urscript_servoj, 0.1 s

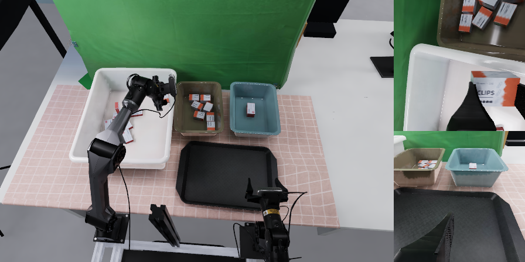R joints 1 -2 1 4 22 -4, 172 -286 139, 95 5 -31, 6 -100 1, 100. L joints -18 119 -119 -2 63 64, 509 134 200, 47 -18 -86, -88 -20 -44, 46. Camera -142 -46 1029, 51 3 -86, 6 -100 1
servoj([0.0203, -0.0365, 0.0228, 0.0759, 0.3900, -0.0730]) # right
rq_move(0) # right
servoj([-0.3135, 2.0787, -2.0738, -0.0339, 1.1074, 1.1208]) # left
rq_move(137) # left

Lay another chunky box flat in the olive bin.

servoj([-0.4451, 2.2375, -2.3416, 0.0476, 1.1566, 1.0513]) # left
rq_move(166) # left
